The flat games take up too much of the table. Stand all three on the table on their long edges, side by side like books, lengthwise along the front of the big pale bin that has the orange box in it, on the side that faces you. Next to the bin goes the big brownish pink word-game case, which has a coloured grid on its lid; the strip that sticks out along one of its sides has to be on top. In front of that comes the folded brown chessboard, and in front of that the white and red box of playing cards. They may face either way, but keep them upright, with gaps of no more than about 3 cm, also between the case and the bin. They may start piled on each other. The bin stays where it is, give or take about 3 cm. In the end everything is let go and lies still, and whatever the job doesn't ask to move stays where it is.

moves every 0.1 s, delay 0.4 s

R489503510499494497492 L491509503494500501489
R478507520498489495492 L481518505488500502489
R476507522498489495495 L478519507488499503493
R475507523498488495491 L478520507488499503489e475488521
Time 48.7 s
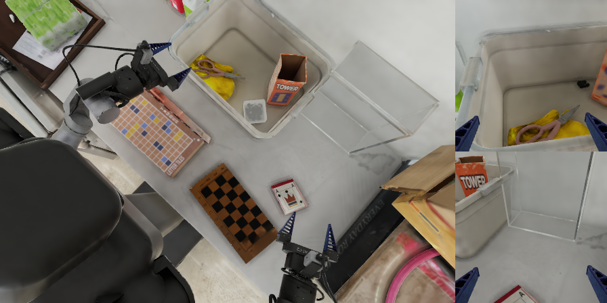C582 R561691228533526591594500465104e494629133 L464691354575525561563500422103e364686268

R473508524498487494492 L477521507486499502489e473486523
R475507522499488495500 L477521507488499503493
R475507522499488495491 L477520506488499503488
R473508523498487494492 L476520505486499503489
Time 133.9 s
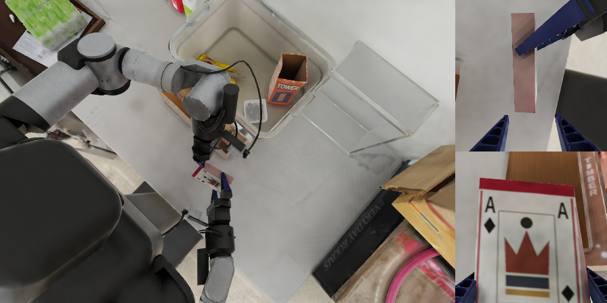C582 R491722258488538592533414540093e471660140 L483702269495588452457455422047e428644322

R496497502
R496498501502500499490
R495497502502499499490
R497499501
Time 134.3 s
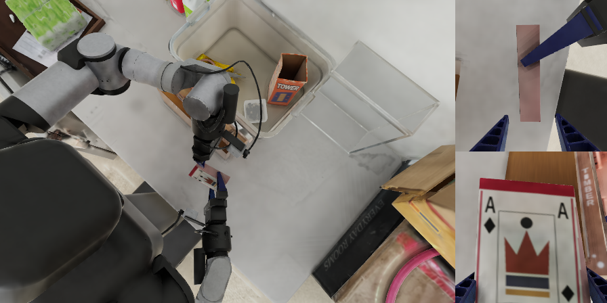C582 R488721258488536593529412538093e468661140 L483702269495588452458455422047e428644322

hold
hold
hold
hold
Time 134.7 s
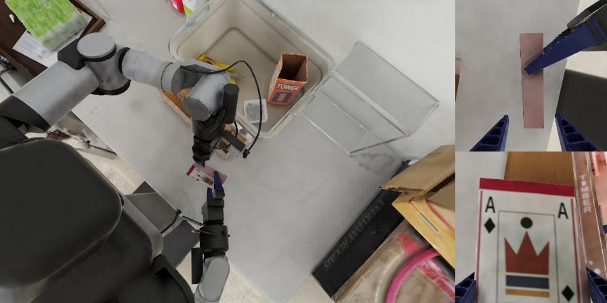C582 R486721259487534593528411536093e465662141 L483702269495588452458455422047e428644322

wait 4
L499509495
L498519489500499500500
L496524485
L496523485500499500500
L497517489
L498511493
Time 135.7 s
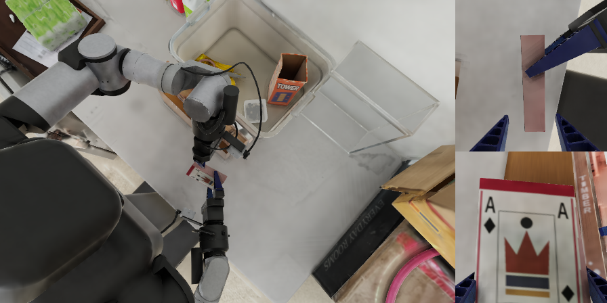C582 R486721259487534593527411536093e465662141 L483705268496588452458455421047e428645321

L500505497500500500460
L500502499500500500460
L500500500500500500465
L500500500500500500475
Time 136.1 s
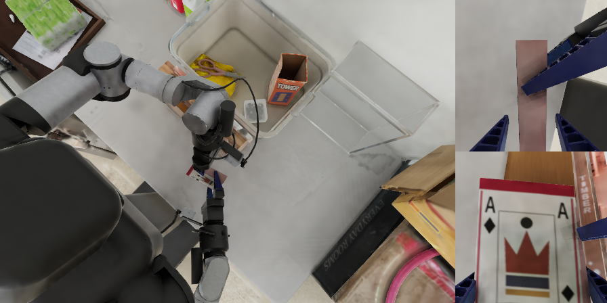C582 R486720259487534593527411536093e465662141 L482712264496588452459455421047e428649320

L500500500500500500475
L500500500500500500475
R500499500501500500514
R500500500501500500511
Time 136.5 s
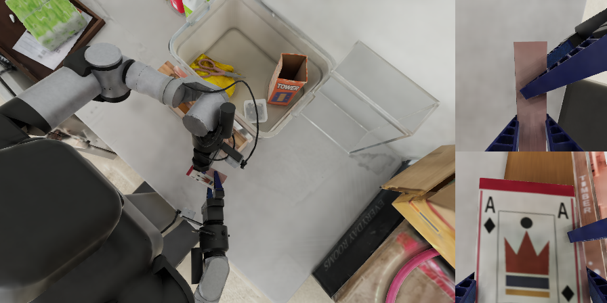C582 R486721259487534593527411536093e465662141 L482713263496588452459455421026e428649319

R500500500500500500510
R502502499
hold
hold
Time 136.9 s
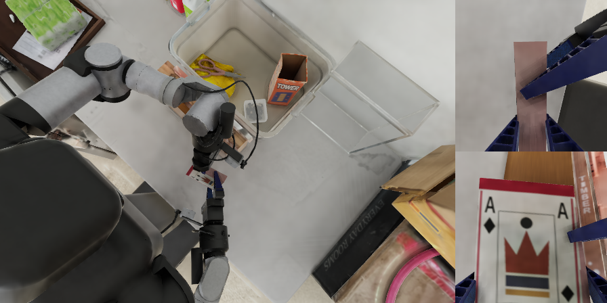C582 R486720259487533593528411536098e465662141 L482713263496588452459455421026e428649319

hold
R502494486500500500495
R504488473500500500495
R506487466
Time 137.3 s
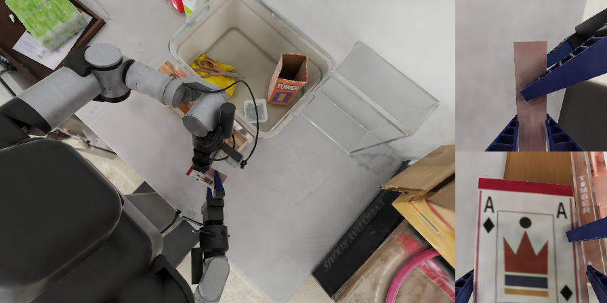C582 R486720259487534593527411536103e464661140 L482713263496588452459455421026e428649319

R504486477499500499477 L492504512504503496490
R502486488499500499477 L483507524509505492490
R501487495500500500487 L481507525509505492490
R501489497500501500475 L482506522508506492490
R500488499500500500476 L481507525509507491490
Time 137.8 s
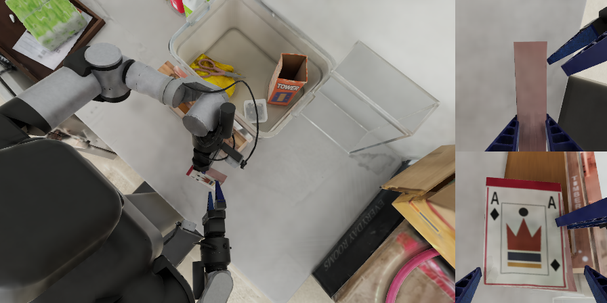C582 R487716250487533593527411536094e461656137 L482713264497588453458457420026e427649320

R500489499500500500487 L481507522508506493490
R501494499 L481506522508506492490
L480507526509507491490
L481507523508506492490e468502509
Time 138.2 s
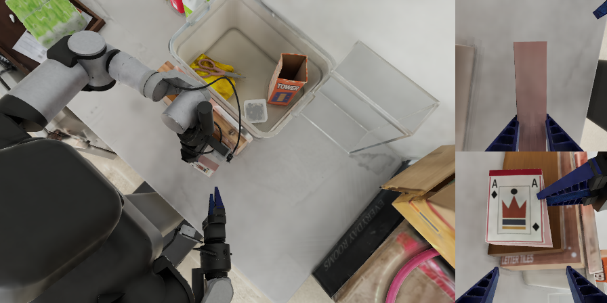C582 R487711248487533593527411536059e460651134 L475717275505594466448473419026e417648327

L481507521508506492490e467502507
L481506523508506492490
L482506521507505493490
L490503510504503496490
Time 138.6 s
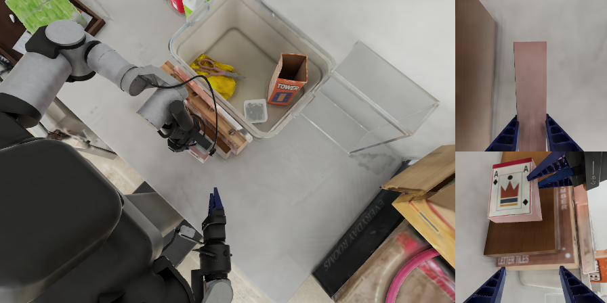C582 R487709248487533593527410535053e460650133 L468720286514596477439490421026e404647333

L493508505502503498490
L496512506502502497490
L493514507502501498490
L495510504502502498490
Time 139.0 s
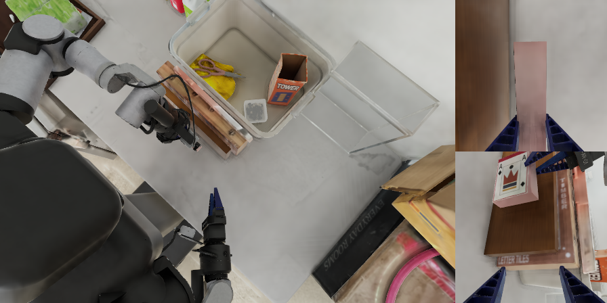C582 R488709247488533593527411536053e460650133 L461722295522597486434505425026e392646335

L496508503
L497506502501501499490
L498505503
L498505503501501499490
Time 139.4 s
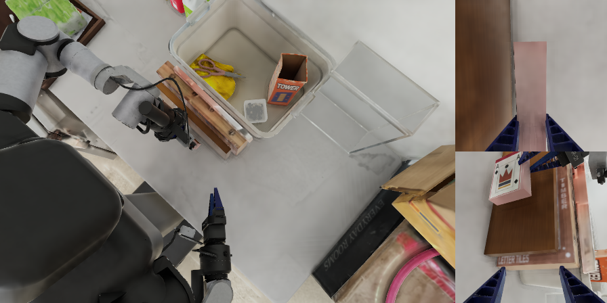C582 R488709247488533593527411536053e460649133 L459727298525596489432510427026e388647335

L498505503
L498505503
L498504503501500499490
L499503503
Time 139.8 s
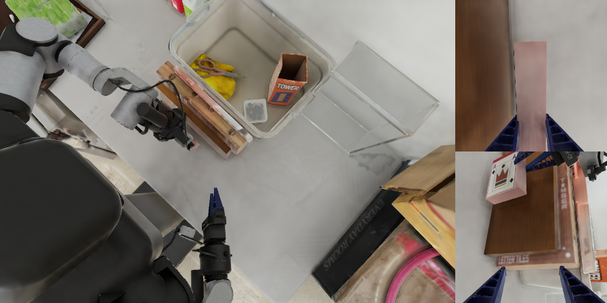C582 R488709247488533593527411536053e460649133 L458729298527596490431511428026e386648335

L499501500
hold
hold
L499506499
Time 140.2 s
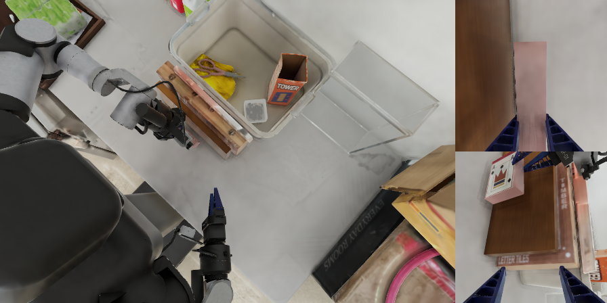C582 R488709247488533593527411536053e460649133 L458731300527596491431513429026e385649335

L498513499500501500490
L498514499
L500510500
L500505500500501500514
L500504500500500500506
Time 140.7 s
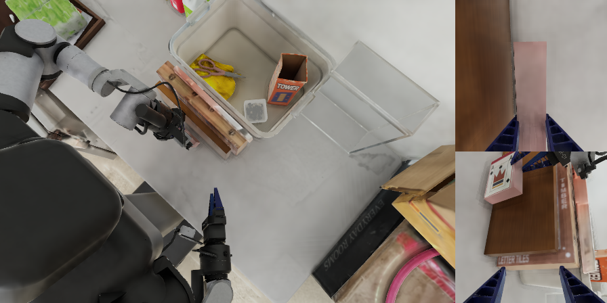C582 R488709247488533593527411536053e460649133 L458732300528596491431513429026e384649334

L499503500
hold
hold
hold
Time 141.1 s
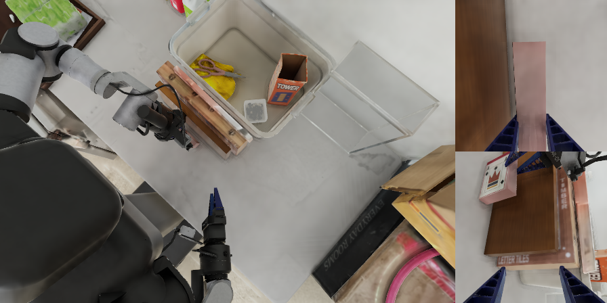C582 R488709247488533593527411536053e460649133 L458735300528596491431513429030e384651334

hold
L502500503502500499500
L505499506503500498500
L503484503
L500468500
L498459497501501498511
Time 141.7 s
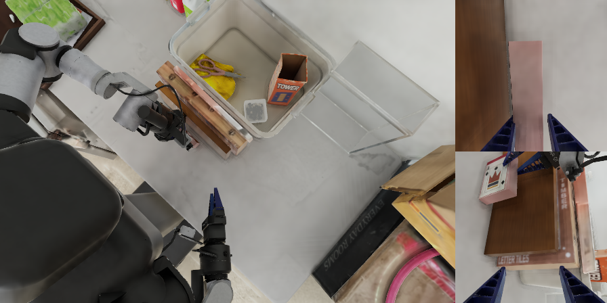C582 R488709247488533593527411536053e460649133 L458736300528596491431514429032e384651334

L494460493501501499511
L489463487500501499521
L488464486500501499515e495489503
L492479491500501499509e497496501
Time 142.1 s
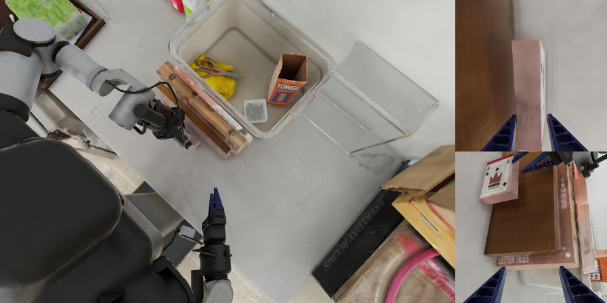C582 R488709247488533593527411536053e460649133 L457728301529596493431515429033e384647335

L499492497
hold
hold
hold
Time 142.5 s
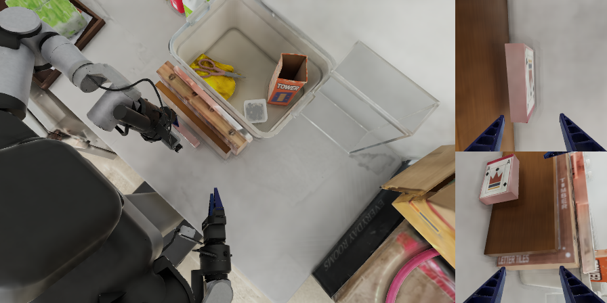C582 R488709247488533593527411536053e460649133 L453715296529595493431516430055e382642337

hold
hold
hold
hold
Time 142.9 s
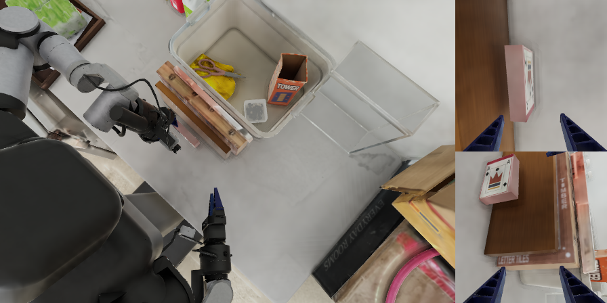C582 R488709247488534593527411536053e460649133 L453714296530595493431516430056e382642337

hold
hold
hold
hold
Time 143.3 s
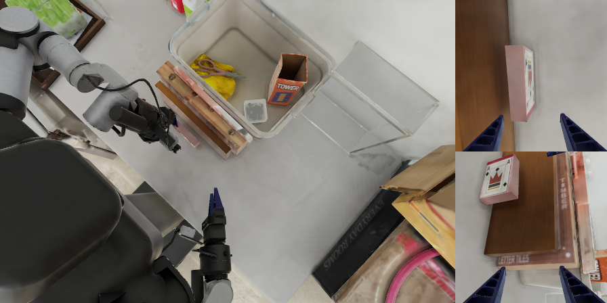C582 R488709247488534593527411536053e460649133 L453713296530595493431516430056e382642337

hold
hold
hold
hold
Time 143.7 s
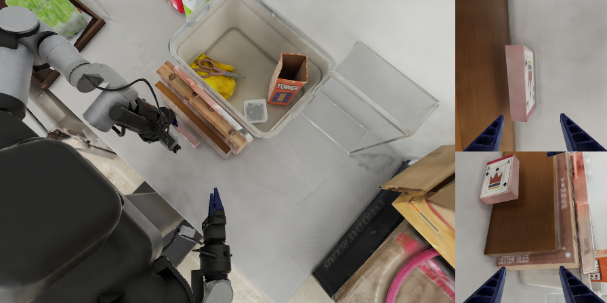C582 R488709247488533593527411536053e460649133 L453713296530595493431516430056e382642337

done
